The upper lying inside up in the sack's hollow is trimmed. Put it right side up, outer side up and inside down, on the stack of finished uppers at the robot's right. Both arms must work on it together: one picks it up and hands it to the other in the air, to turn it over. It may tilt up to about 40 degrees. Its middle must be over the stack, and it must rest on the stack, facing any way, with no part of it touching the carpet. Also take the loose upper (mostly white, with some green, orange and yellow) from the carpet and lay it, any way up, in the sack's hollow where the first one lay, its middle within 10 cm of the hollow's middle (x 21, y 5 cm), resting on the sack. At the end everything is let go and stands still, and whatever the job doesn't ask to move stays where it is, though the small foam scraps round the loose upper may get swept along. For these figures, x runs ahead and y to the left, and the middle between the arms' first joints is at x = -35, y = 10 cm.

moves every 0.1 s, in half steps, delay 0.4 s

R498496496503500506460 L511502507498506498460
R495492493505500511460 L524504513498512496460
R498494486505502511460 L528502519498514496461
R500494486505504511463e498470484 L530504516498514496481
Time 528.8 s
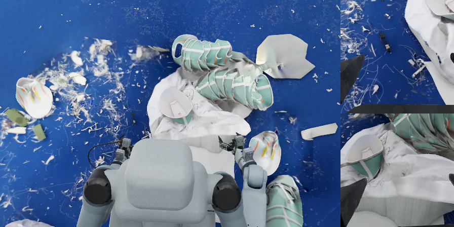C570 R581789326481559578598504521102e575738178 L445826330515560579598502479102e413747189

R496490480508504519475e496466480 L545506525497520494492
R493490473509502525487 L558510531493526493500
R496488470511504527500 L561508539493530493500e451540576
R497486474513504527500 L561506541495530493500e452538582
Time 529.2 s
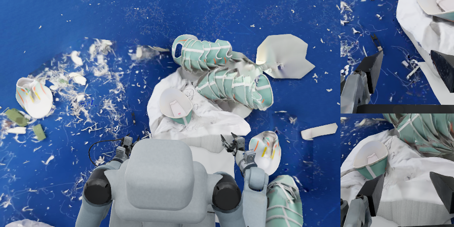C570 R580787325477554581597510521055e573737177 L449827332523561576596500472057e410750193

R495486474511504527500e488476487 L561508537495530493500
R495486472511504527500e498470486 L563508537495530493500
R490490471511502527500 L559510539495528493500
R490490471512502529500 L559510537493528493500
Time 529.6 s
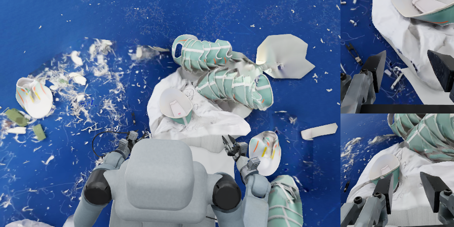C570 R577783321469541586594526522036e569732173 L461829338540563567589493454053e402757205

R493486473512502529500e499480492 L559510537493530493500
R493486475511504527500e509474493 L559508539495530493500
R489490473511502527500 L559512539495528493500
R487488473512502529500 L559512537493528493500e494516614
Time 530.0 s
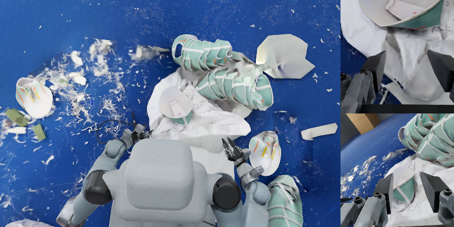C570 R575778316464525590588542524036e566729171 L473830345557562554576486437053e396764223

R491486475512504529500e506486497 L559512537493530493500e498512617
R491484475514504529500e516482498 L557512539495530495500
R486490471511500527500 L557514539493528495500
R489490475509502525500 L555512536493528495500
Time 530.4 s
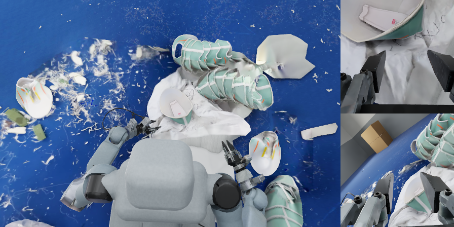C570 R573773311462508592578557527036e565726170 L486832351570561537560478423053e395770243

R494494487506502515500 L533508526498516496500
R495494489506502513500e526488501 L527508523498512498500
R497490488508502515500e534484502 L530510515496516497500
R490498485504498516500 L531504520498516496500
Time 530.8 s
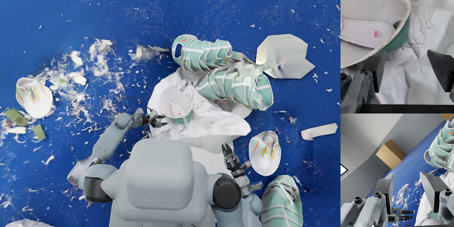C570 R571769306464491593566568532036e566724170 L499834358580558518540471413053e398772265

R493500489503500512500 L520506518498510498500
R495498491503500508500 L518506512498508498500
R497496494503500508500e523490503 L515506508498508498500
R499498494503500508500e531488504 L513504508498506498500
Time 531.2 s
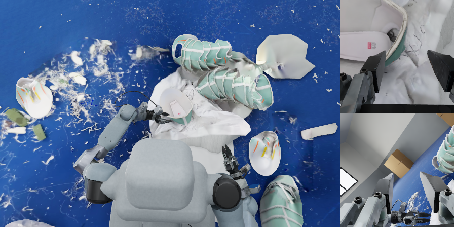C570 R570767304466482592558573535036e568723170 L505835362583556507529469410053e403772277

R493502493 L511502509498506500500
R495502493501500506500 L513502506500506500500
R497498494503502506500 L513502506500506498500
R500500496503502506500e514494502 L512504503498506498500
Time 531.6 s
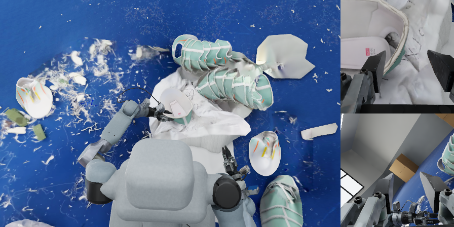C570 R570765303468477592554575538036e570723170 L508835364584555502523467409053e407772284

R500498498e519494504 L506504503
R496504497
R498502496
hold
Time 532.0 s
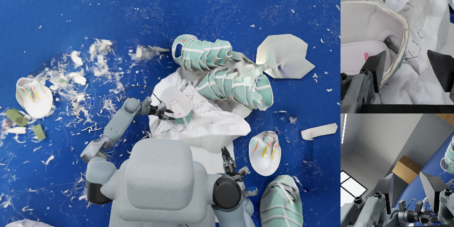C570 R569765302469474592551577539036e571722170 L511836366584554498519466408053e409772288

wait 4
L518508498
L536518498500502502500
L550526496
L552530498500502502500
L550534496
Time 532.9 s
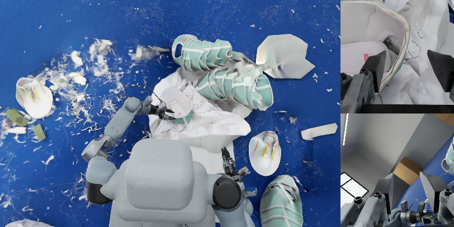C570 R569765301469474592551577539036e573721170 L512836366584554497519465408053e411771290

L548534498
L538530499
L532526500
L516516502500500500460
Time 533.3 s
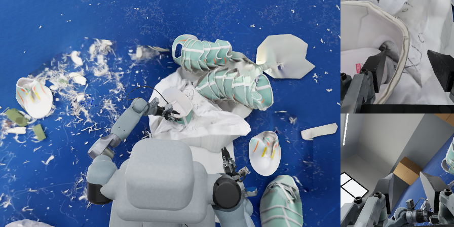C570 R569765301469474592550577539036e573721170 L522841365584555495517466408053e418773292

L504506502500500500460
L496502502500500500460
L496500502500500500478
L498500502500500500489
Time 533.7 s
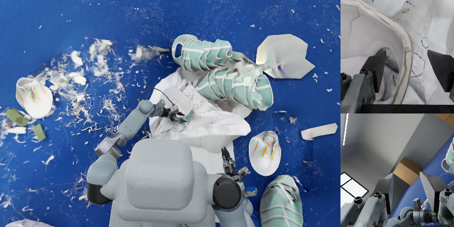C570 R569765301469474592550577539036e573721170 L530846364584555495517466408047e425774294

L498500500500500500489
L498502500500500500489
L498468496495500495490
L495436495490502487490
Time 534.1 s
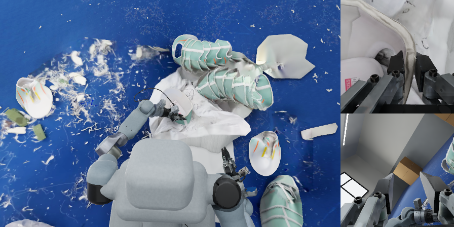C570 R569765301469474592550577539036e573721170 L530847365584554495517466408012e426774295

L496406497489502479490e466490504
L498392496487502477490e466490504
L504392481485504476490
L517388474482504470490
L522400467480504470490
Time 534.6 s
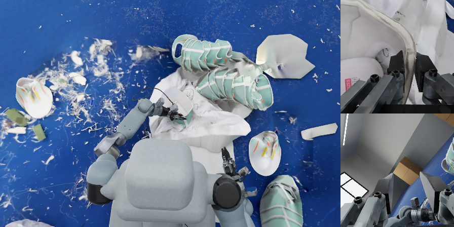C570 R569765301469474592550577539036e573721170 L530839363587548491513460409012e424774295

L524406463480504470490
L529410458480504468490
L533414456480504468490e498506486
L535418453478504468490e496506486
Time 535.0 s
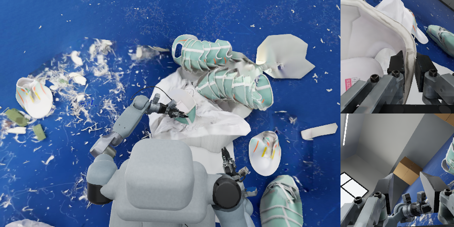C570 R569765301469474592550577539036e573721170 L532817359594529483502447415012e420773294

L534426450481504472490
L536424447480506470490
L536418449480506468490
L535418455478504468490e508508483
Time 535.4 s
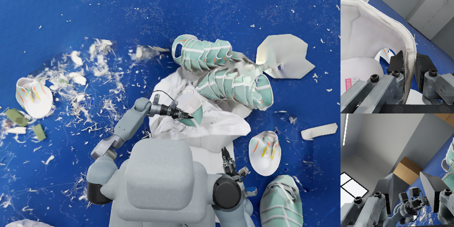C570 R569765301469474592550577539036e573721170 L538798350598504478486436424012e421775290

L533418454478504468490e504506485
L534428446481506472490
L536422447480506470490
L532426452481504472490e522510479
